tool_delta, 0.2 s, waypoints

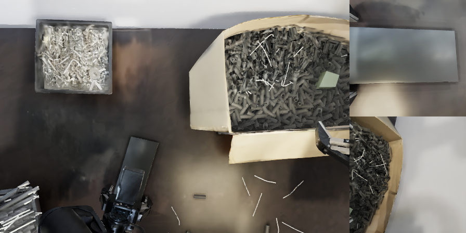R 358 580 48, -21 57 80, 96 -3 27, 107. L -69 861 -156, 7 97 23, 95 0 -30, 91. Camera 863, 6 100 6, 100 -6 0

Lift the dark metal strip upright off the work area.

L499500505500500500500
